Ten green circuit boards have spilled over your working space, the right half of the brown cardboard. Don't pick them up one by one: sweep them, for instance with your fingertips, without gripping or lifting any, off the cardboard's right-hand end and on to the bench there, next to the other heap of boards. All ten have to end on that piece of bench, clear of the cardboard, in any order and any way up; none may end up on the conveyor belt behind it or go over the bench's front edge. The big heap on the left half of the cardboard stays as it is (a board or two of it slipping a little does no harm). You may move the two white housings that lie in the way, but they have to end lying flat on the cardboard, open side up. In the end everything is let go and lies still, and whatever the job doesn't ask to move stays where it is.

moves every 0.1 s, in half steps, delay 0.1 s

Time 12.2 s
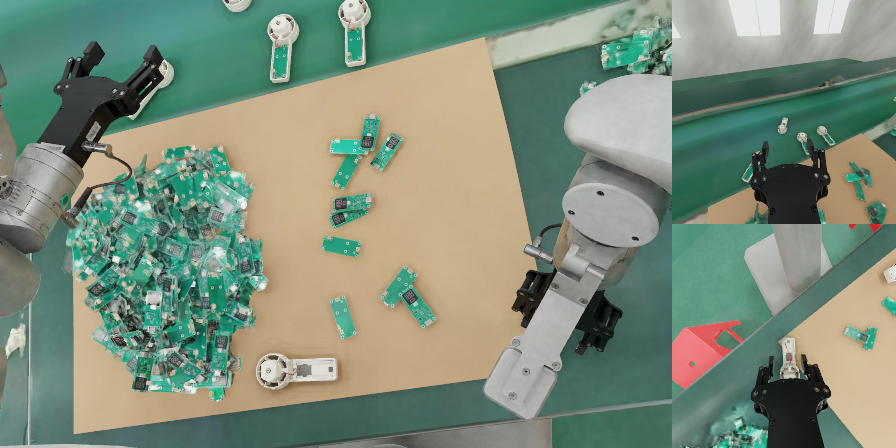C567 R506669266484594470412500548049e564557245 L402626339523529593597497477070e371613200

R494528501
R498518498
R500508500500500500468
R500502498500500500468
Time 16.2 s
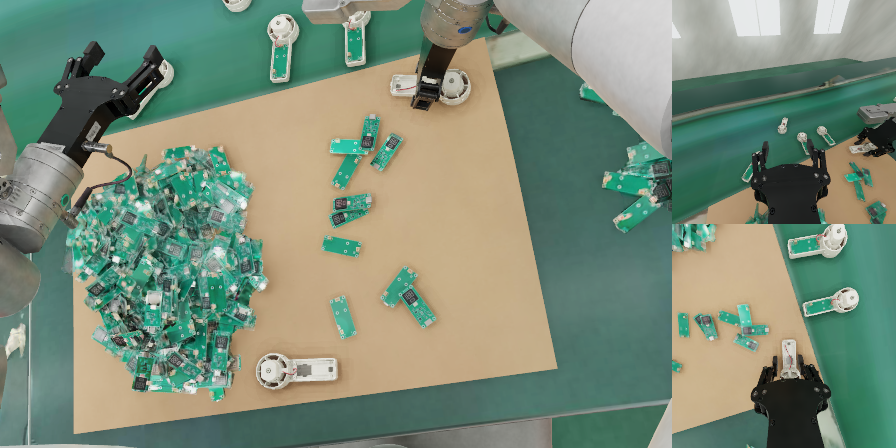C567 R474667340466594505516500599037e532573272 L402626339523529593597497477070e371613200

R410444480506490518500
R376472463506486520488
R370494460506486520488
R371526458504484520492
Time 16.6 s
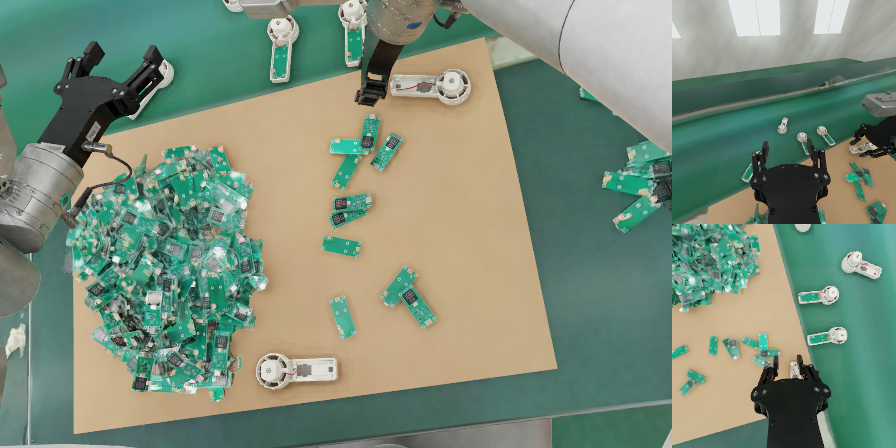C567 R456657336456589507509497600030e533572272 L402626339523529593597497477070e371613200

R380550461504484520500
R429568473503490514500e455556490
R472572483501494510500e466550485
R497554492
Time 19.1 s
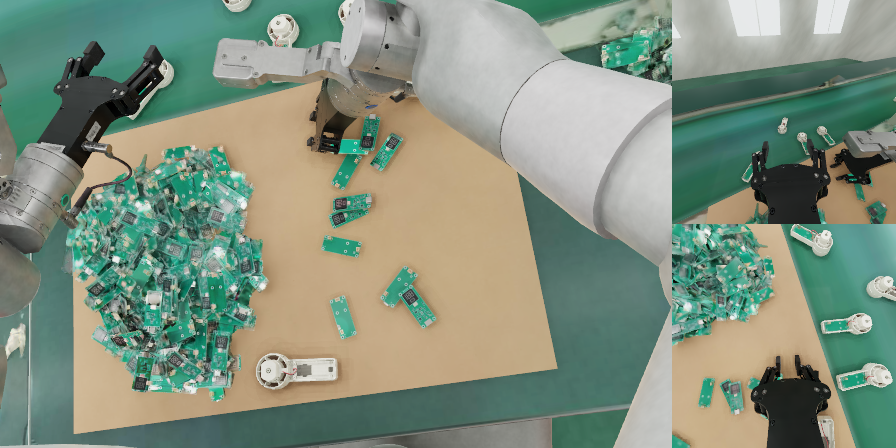C567 R444672331446582518522493597026e530585265 L402626339523529593597497477070e371613200

R583508468496536500500
R579508460496510500500
R583508468498500500500
R583508468
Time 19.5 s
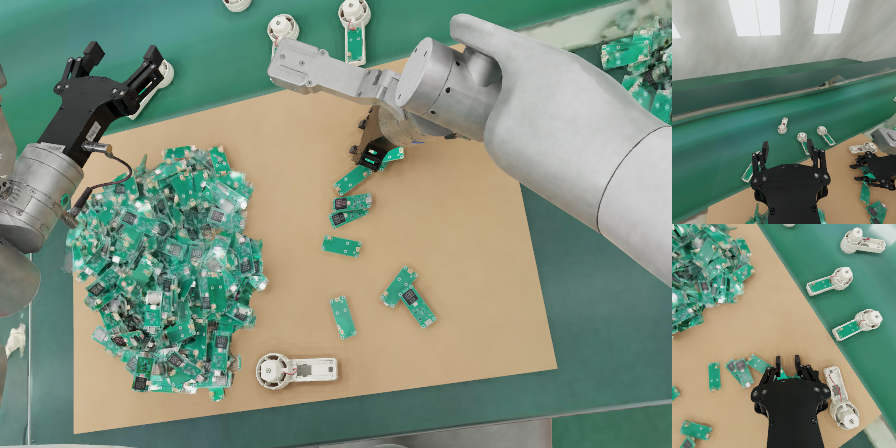C567 R457672326449582524536495593026e542586256 L402626339523529593597497477070e371613200

R586506470500488498500
R585506468500476498500
R590506479500460496500
R593504487500448496500
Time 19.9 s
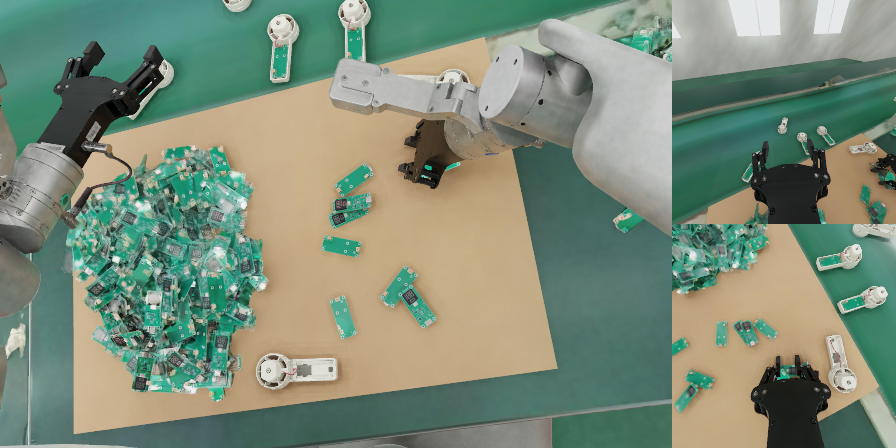C567 R471673319445582517522495597026e550582251 L402626339523529593597497477070e371613200

R595502501500446496500e492484523
R593500509500446496500e479494532
R586502518502470498500
R583504524
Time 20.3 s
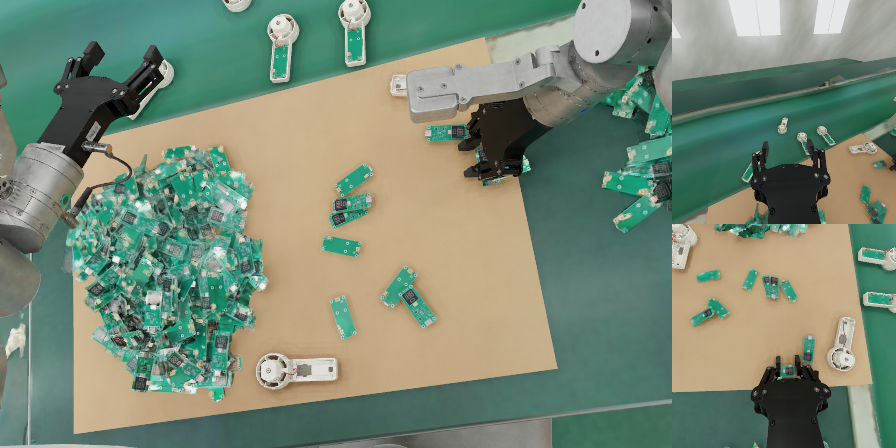C567 R489673317443582495484495599026e549578255 L402626339523529593597497477070e371613200

R582506516494504499500
R586508514487506495500
R569506512492504497500
R547498514
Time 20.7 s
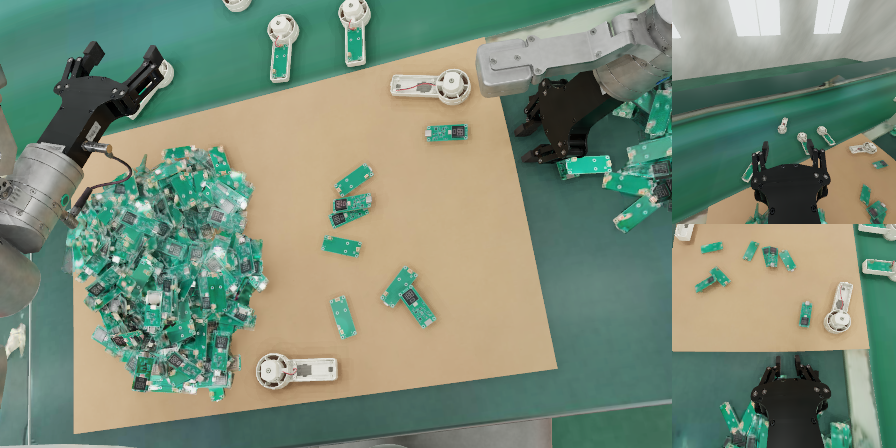C567 R506674320444582491484500599026e548578257 L402626339523529593597497477070e371613200

R521488506
R500478502
R490452501
R492430503
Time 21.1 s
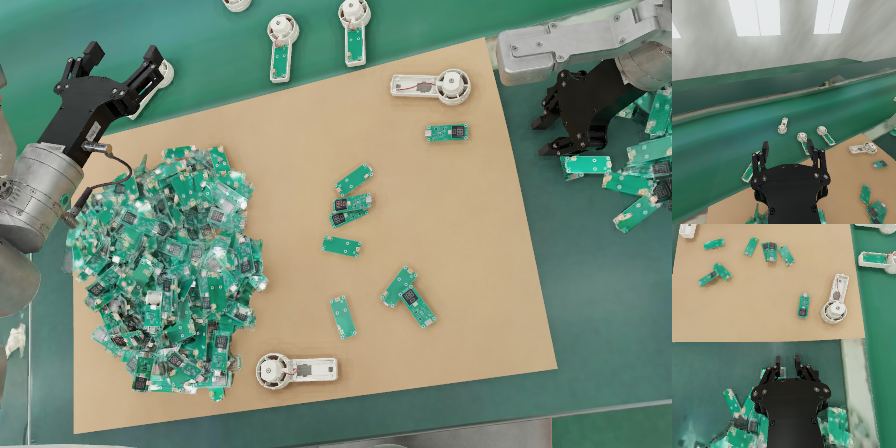C567 R507671320444583491485501599026e548577257 L402626339523529593597497477070e371613200

R497448506e526464494
R503478506e510478501
R504496502
R500496504
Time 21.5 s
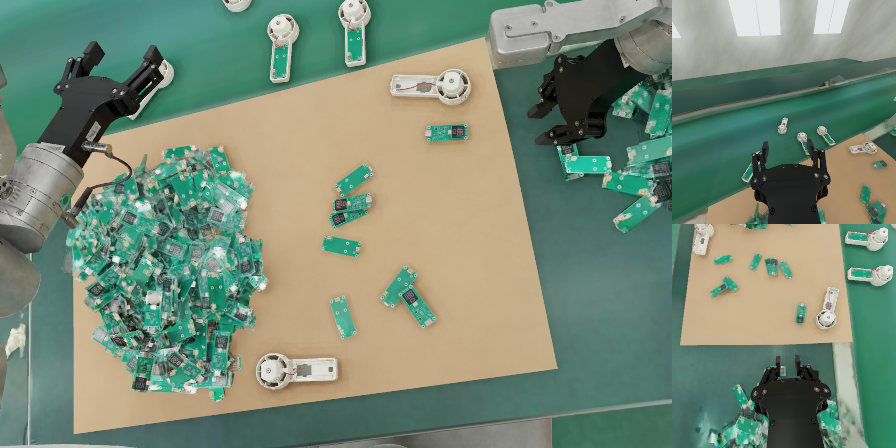C567 R507664321444583491485501599026e552572256 L402626339523529593597497477070e371613200

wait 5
R472500481
R444502459
R413504430
R396506415500500498500
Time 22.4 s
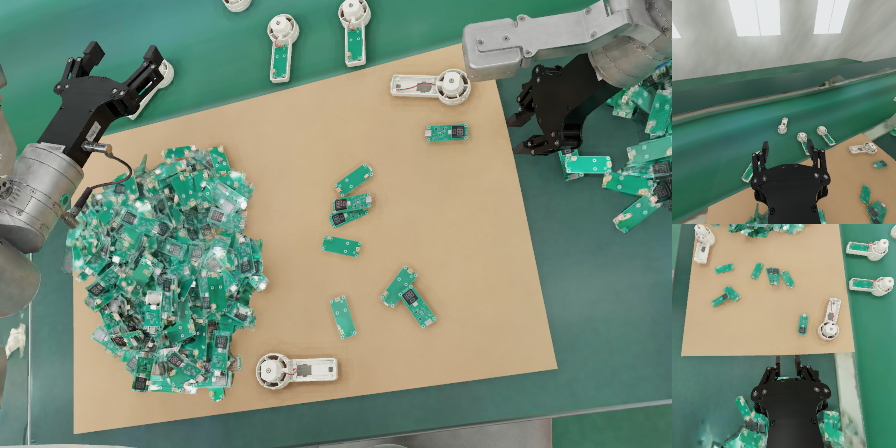C567 R499664317444583492486499599026e554571253 L402626339523529593597497477070e371613200

R383504407
R383504405498500500500
R383504407
R383504407
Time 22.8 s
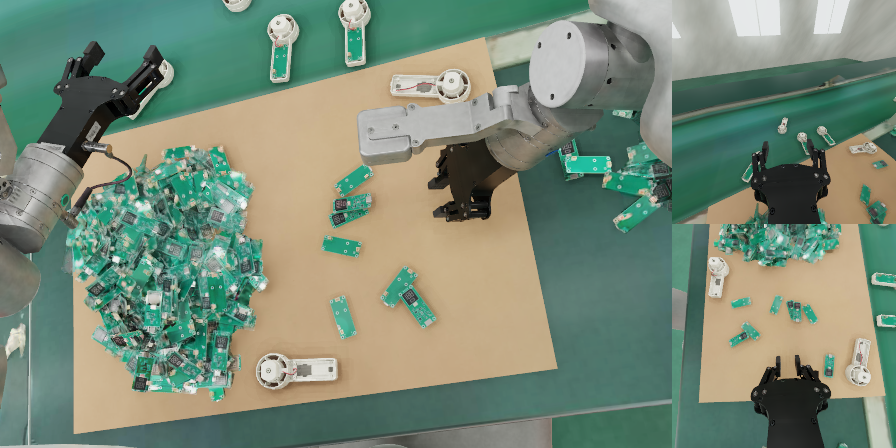C567 R476664300445583494487499599026e557572249 L402626339523529593597497477070e371613200

R379502407
R377502407498498502500
R377506407e462558502
R377510405e452568503
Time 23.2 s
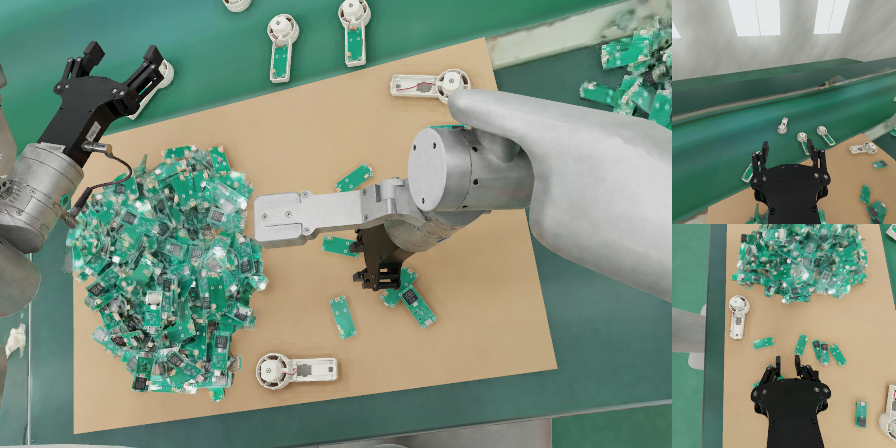C567 R451665282446584494488499599026e552580250 L402626339523529593597497477070e371613200

R411530430496500504500
R450548457
R488546483
R499526490
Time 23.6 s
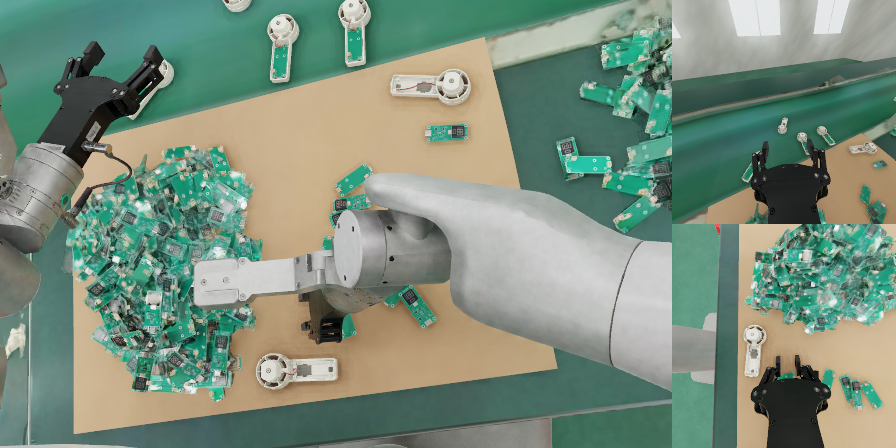C567 R439672273444583493488500599026e546588249 L402626339523529593597497477070e371613200

R522512502500498500500
R540506502
R569506510500496498500
R586506512500494496500
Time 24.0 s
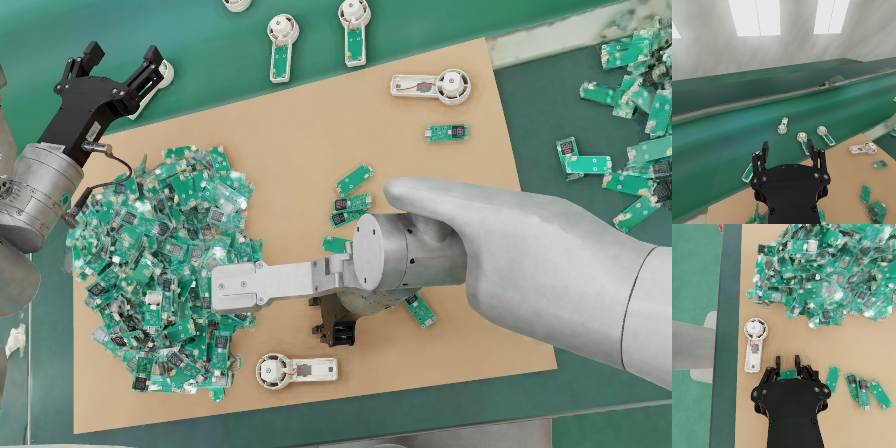C567 R443673273443582492486500599026e548587248 L402626339523529593597497477070e371613200

R592506517502492496500
R592506519502492496500
R596506521502492496500
R599508523502492496500
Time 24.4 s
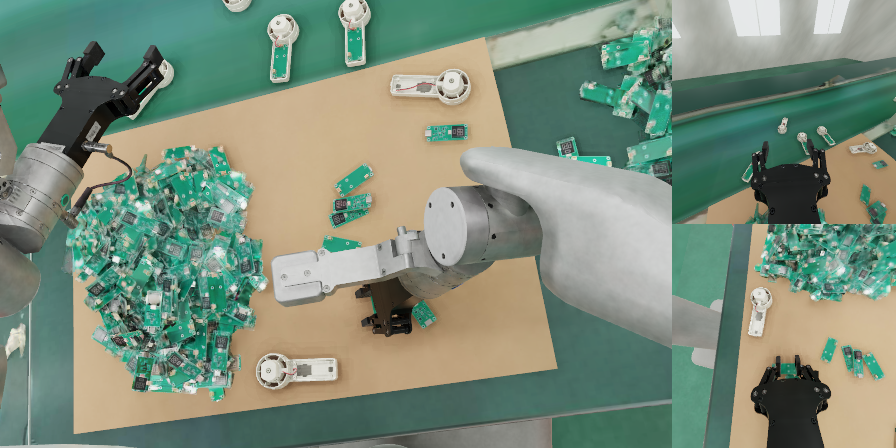C567 R458672275443581488478500598026e555580245 L402626339523529593597497477070e371613200

R601512525499492494500
R603514526499492492500
R605514530501502492500
R609516532501512492500
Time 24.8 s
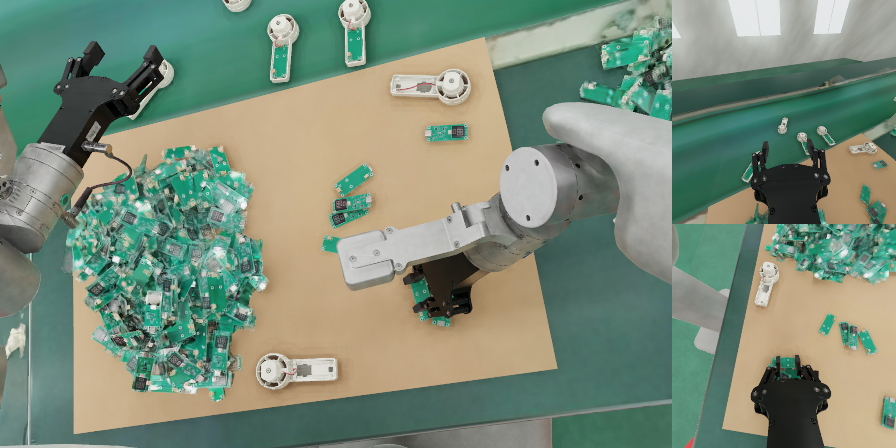C567 R474671279443580484471499596026e560574242 L402626339523529593597497477070e371613200

R615518529499516490500
R613516526499514490500
R603512522499510494500e515490468
R600512519500510496500e513494471
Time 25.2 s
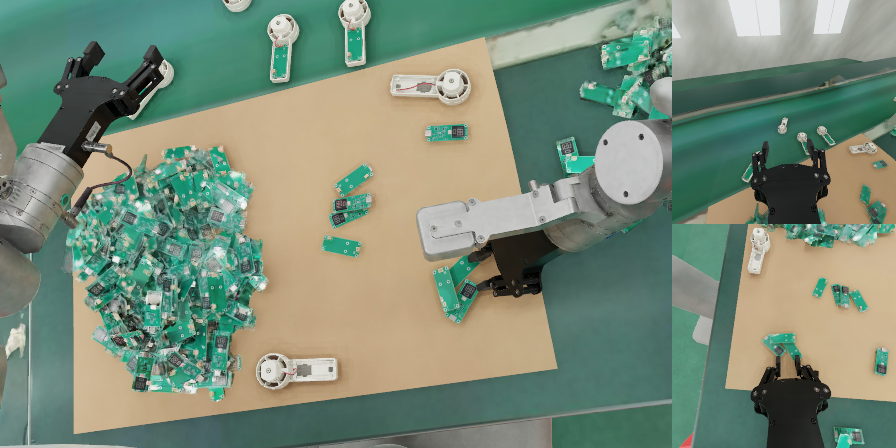C567 R491673284444582488478500598026e563571238 L402626339523529593597497477070e371613200

R590508514500506498500
R595508511498504498500
R582504514
R566500514500504498500
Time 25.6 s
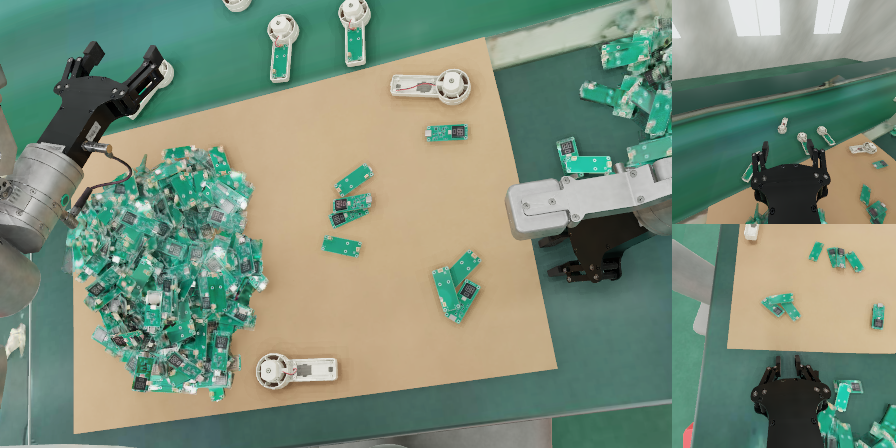C567 R511674288444582489481500598026e565569234 L402626339523529593597497477070e371613200

R531488505
R506478501
R490452501
R492434499
